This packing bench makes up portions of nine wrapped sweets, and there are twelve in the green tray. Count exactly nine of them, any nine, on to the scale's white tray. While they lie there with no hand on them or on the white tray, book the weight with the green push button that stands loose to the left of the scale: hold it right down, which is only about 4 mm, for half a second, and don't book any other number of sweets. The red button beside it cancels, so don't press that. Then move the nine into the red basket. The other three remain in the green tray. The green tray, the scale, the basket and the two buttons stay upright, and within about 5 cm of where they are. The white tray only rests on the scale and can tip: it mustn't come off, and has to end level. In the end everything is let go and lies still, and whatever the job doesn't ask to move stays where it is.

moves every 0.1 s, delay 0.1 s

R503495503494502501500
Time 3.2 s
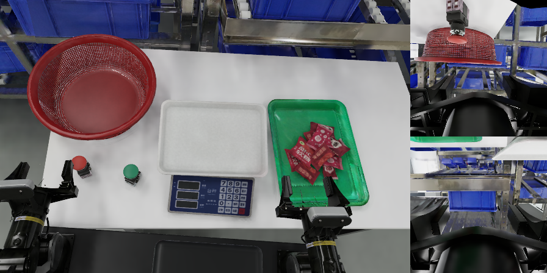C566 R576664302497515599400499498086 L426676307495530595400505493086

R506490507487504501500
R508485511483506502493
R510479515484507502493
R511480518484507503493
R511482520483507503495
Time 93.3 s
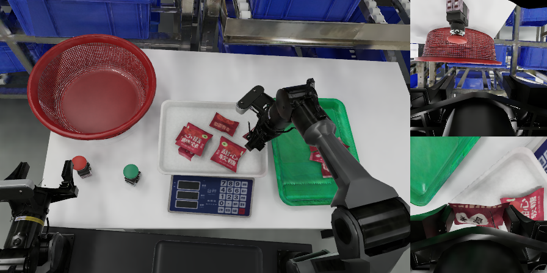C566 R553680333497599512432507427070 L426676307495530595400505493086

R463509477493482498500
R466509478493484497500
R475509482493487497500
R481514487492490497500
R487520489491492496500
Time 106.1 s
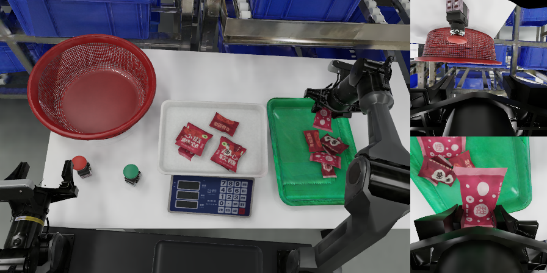C566 R599681354503599513404499527038 L426676307495530595400505493086

R459504497500504503500
R459504497500504503500
R459504496500504503500
R459504496500504503500
R459505496500504503500
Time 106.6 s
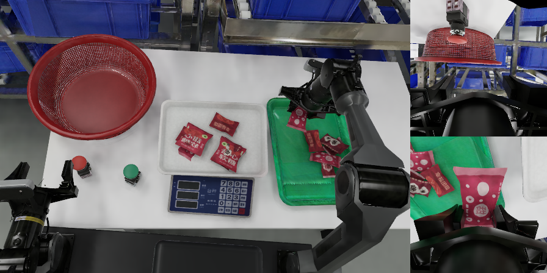C566 R582680353501599513405497531038 L426676307495530595400505493086

R459505496500503503500
R459505496500503503500
R459505496500504503500
R459505496500504503500
R459505496500504503500
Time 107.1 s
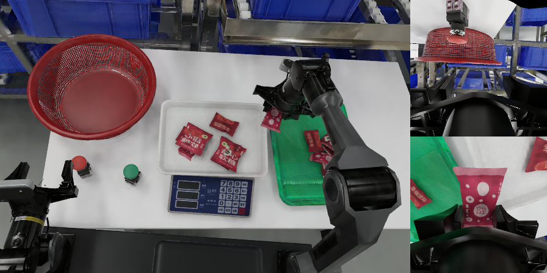C566 R564680351499599513407494535038 L426676307495530595400505493086

R459505497500504503500
R458505498500504503500
R458505499500504503500
R460507498499504502500
R465508498499503502500
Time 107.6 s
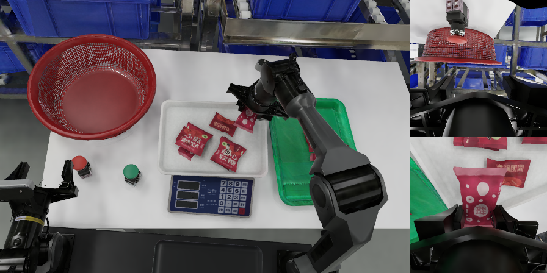C566 R547679350496599515409490539038 L426676307495530595400505493086

R473508498498503501500
R481513499497502500500
R487516499497502499500
R490518499496501499500
R492516500497501499500
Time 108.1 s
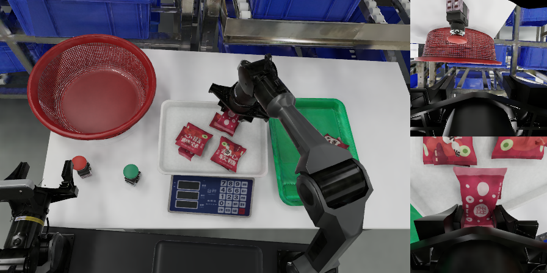C566 R536682349495599514410490542038 L426676307495530595400505493086

R494514501
R494513500498501499500
R496510501
R498508502
R500506502
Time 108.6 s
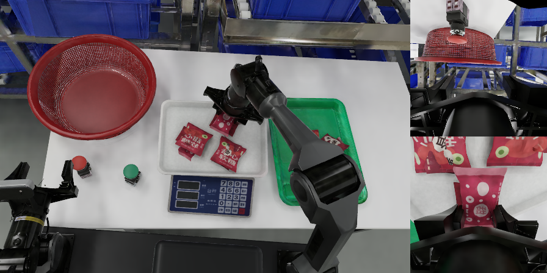C566 R534685349496599511411491544038 L426676307495530595400505493086

R500506502
R500506502
R500505502
R500506502499500499500
R500507502
R500507501499499499500
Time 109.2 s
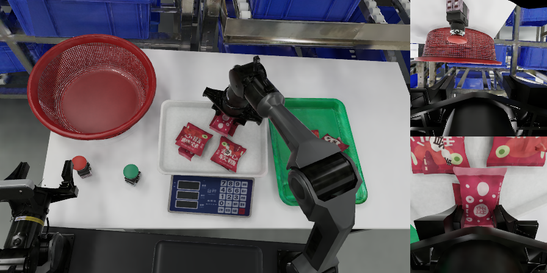C566 R534687349497599510411492544038 L426676307495530595400505493086

R501504500499499499520
R501502500499500500520
R501501500500500500511
hold
hold
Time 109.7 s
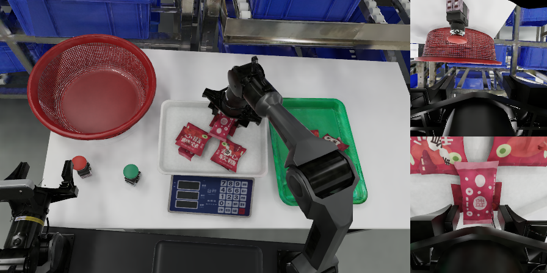C566 R534688349497599510411493544056 L426676307495530595400505493086

hold
hold
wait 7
R509486500503495500500
R519473499505491501500
R529475500505488500500
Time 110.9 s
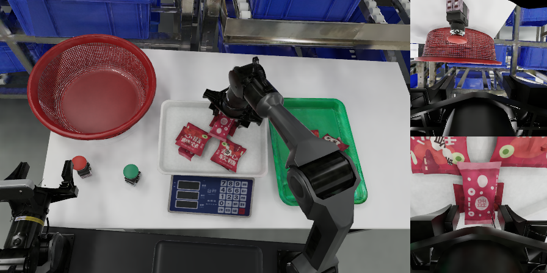C566 R535687349497599510409493542056 L426676307495530595400505493086

R534484500503486499500
R534495499501485498500
R533500498500484498500
R532500499500484499500
R531499499501484499500
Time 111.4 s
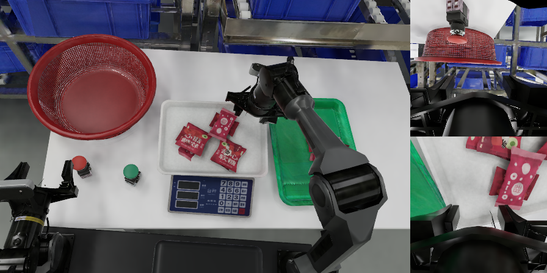C566 R550682348497599512403495522056 L426676307495530595400505493086

R530499500501484499500
R530499500501485499500
R530500500500485499500
R530500500500485499500
R529500499500485499500
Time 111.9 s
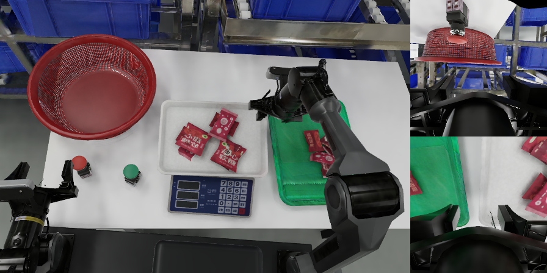C566 R566682347498599512400498498056 L426676307495530595400505493086

R529500499500485499500
R529501499500485499500
R529501499500485499500
R529501499500485500500
R529501499500485500500
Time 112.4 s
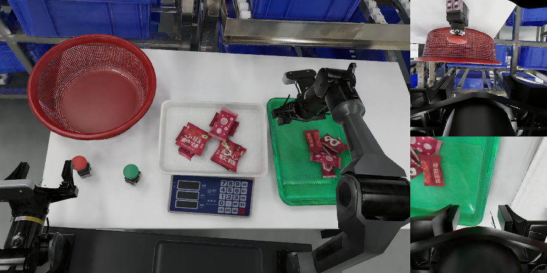C566 R581681347498599512403501476056 L426676307495530595400505493086

R530502498499485500500
R530504498499485500500
R530507499498485500500
R531510499497485500500
R531516500496486501500
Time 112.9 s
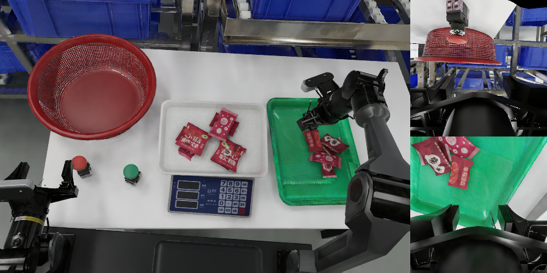C566 R596682345499599512410505456056 L426676307495530595400505493086

R532520499495487501500
R531523500494488502500
R529525500494489502500
R528526500494490502500
R528527500493491502500
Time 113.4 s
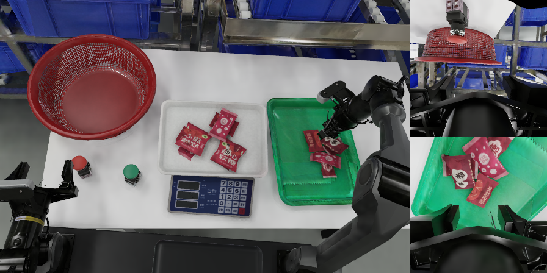C566 R610691344498600505419502441056 L426676307495530595400505493086

R528528500493492502500
R526528499493492502500
R516520497494494502500
R508520497494496503500
R503521498494498503500
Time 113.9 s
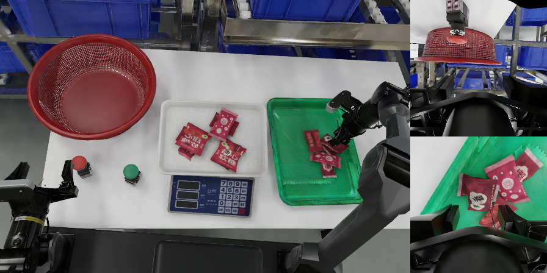C566 R620700344497600500425498434056 L426676307495530595400505493086

R501521498494498503500
R501518497494499503500
R499510498496500503500
R498504498498500503500
R497500497
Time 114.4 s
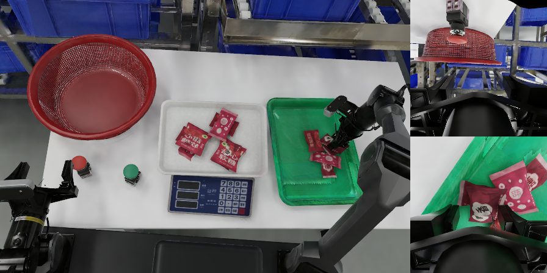C566 R622708344496600495426493433056 L426676307495530595400505493086

R497499497
R496499498
R496499498
R496504498
R496508498
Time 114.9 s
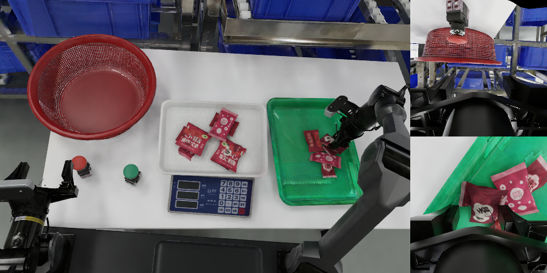C566 R622708344496600495427493432056 L426676307495530595400505493086

R497510498
R497511499
R497511499
R497511499
R497511500
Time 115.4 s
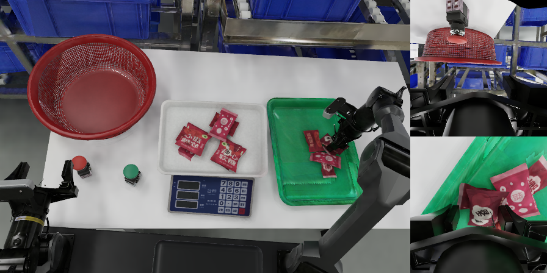C566 R622710344495600493427492432056 L426676307495530595400505493086

R498510500
R498509500
R498508499
R498508499
R498508500
R498508500
R498508499
R498507499
R498506499
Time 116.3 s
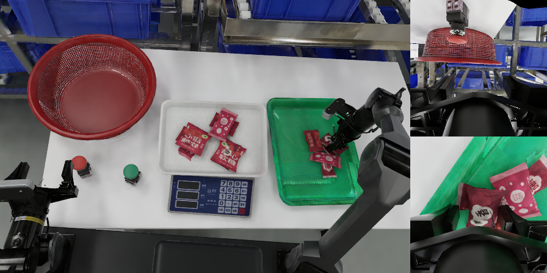C566 R622711344494600494427492433056 L426676307495530595400505493086

R499505499
R499504499
R499504499
R500504499
R500504499
R500504499
R500503499
R500503499
R500503499
R500503499
R500503499
R500501499
R500499499
R500499499499500500495
R500499499499500500495
R500499500499500500492
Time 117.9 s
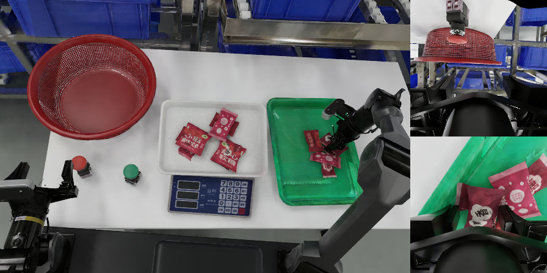C566 R621711344494600494426491433055 L426676307495530595400505493086

R500499500500500499493
hold
R502499501
R502499502
R502499502
R502501501
R502503502
R502503502
R502503501
R502503502
R502503502
R502502502500500499495
R502502501500500499495
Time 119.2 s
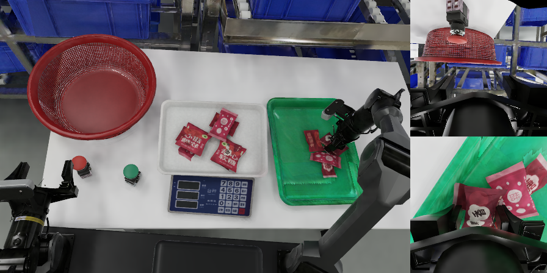C566 R621711343493599493426490433046 L426676307495530595400505493086

R502502502500500499492
R502503502501500499492
R502503502501500498492
R503502502501500498495
R503502502501500498495
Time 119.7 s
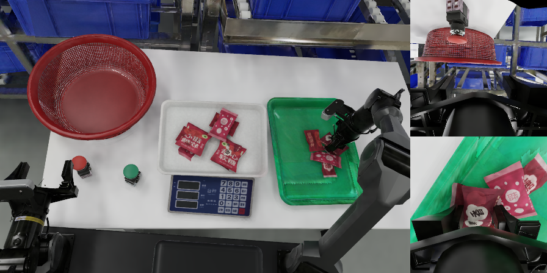C566 R621711343493599492426489433041 L426676307495530595400505493086

R502495503501500498506
R502488503
R502473502504500497500
R502458501507500495500
R502443501510500493500
R501432500512500491506
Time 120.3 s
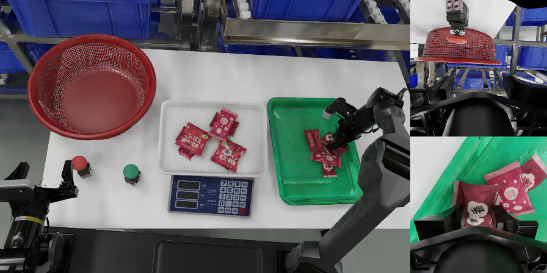C566 R621705343495600498426495433038 L426676307495530595400505493086

R500428500513501490500
R499428498512501491506
R500500500500500500500
R500500500500500500506
hold
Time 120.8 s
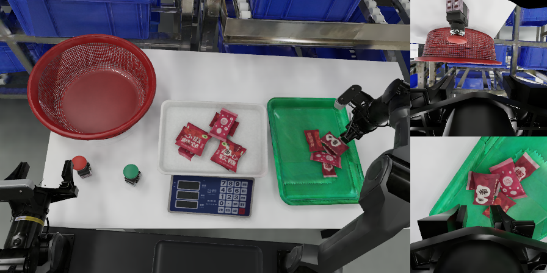C566 R622691344502600507426506433032 L426676307495530595400505493086

R500487502503500498506
R501483504504500498500
R501484504503500498506
R501484503503500498500
R501484503503500498506
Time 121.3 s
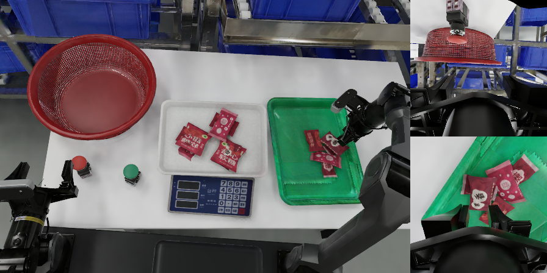C566 R621694343501600505426504433027 L426676307495530595400505493086

R501486504503500498500
R501490503502500499506
R500495501
R499499499500500500506
hold
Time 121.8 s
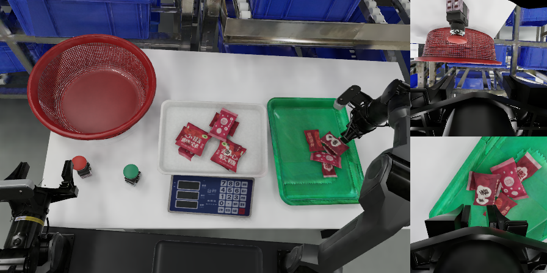C566 R622690344503600509426508433021 L426676307495530595400505493086

R499501499499500500506
hold
R500501499499500500506
hold
R500501500500500500506
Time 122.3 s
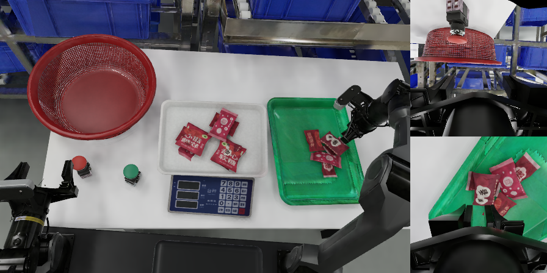C566 R622690344503600508426508433016 L426676307495530595400505493086

hold
R500501500500500500506
hold
R500501500500500500506
hold
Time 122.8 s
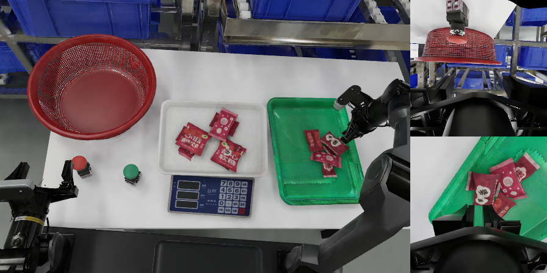C566 R622690344503600508426508433010 L426676307495530595400505493086

R500501500500500500506
hold
R500501500500500500506
hold
R500501500500500500506
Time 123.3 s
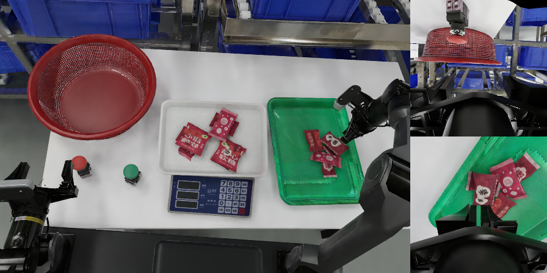C566 R622690344503600508426508433005 L426676307495530595400505493086

hold
R500500500500500500506
hold
R500500500500500500506
hold
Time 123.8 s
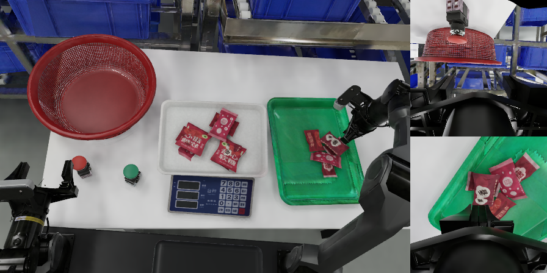C566 R622690344503600508426508433000 L426676307495530595400505493086

hold
R500509500498502501528
R500516499496503501528
R501519499495504501516
R501514500496502501500
R501511500497502500528
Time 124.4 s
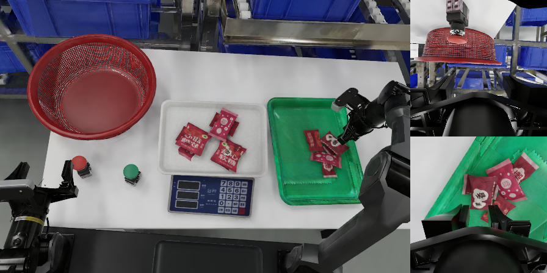C566 R622695343501600503423503436027 L426676307495530595400505493086

R501509501498501500528
R502509502498502500515
R502509502
R502508503498501500500
R502507503498501500500
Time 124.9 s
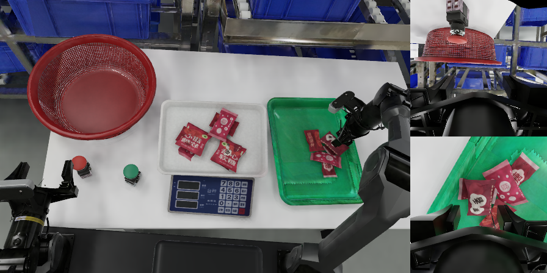C566 R621698343500600500422500438054 L426676307495530595400505493086

R502506502
R502504501
R502501501
R502499501
R502499501
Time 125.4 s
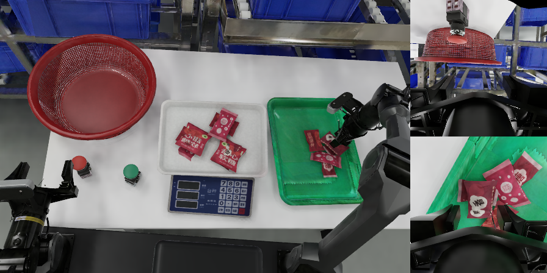C566 R622701343500600499421499439054 L426676307495530595400505493086

R502499501
R501499501
R501499501
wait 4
R500509501
R500516501
R500519501
R500515499
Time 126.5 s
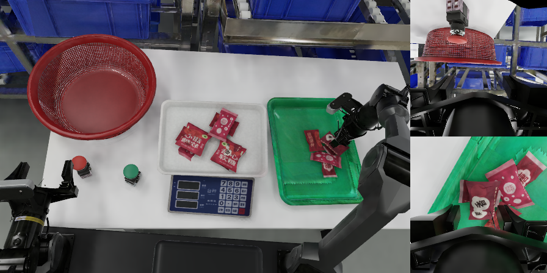C566 R622704344500600499421500438054 L426676307495530595400505493086

R499513499
R499512499
R500512499
R499512498
R499511498
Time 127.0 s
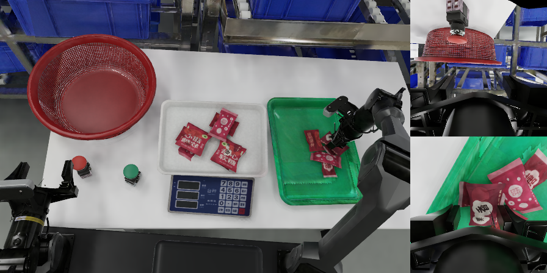C566 R622708344500600499421500438054 L426676307495530595400505493086

R499511498500501500500
R499510499
R499507499
R499505498
R499505497
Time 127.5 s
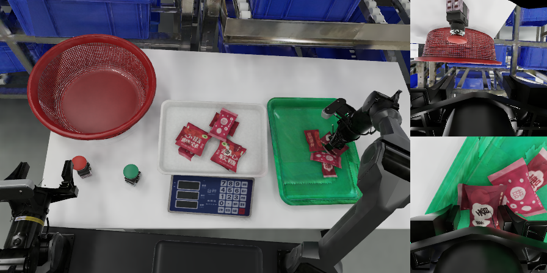C566 R622710344500600499421500439054 L426676307495530595400505493086

R499504498
R499504498
R499504497
R499504498
R499504498
R499503498
R499503498
R499502498
R499502498
R499502498
R499502499
hold
